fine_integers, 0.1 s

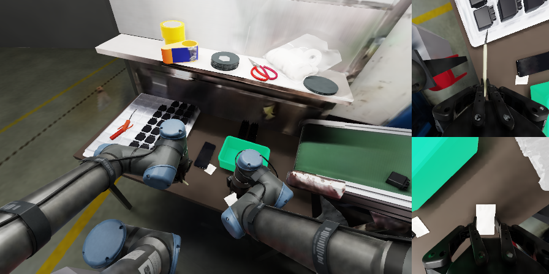R 338 -25 11, 0 0 -100, -65 -76 0, 46. L 296 214 104, 0 0 -100, 95 -31 0, 7. Camera -6 20 778, 63 19 -75, 33 -94 3
33760,-2532,1114,29443,-10891,32,4601,29625,21432,10397,25446,18422,45,733

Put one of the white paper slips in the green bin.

33760,-2471,2178,29465,-10895,37,631,29626,21427,10400,25459,18429,46,3
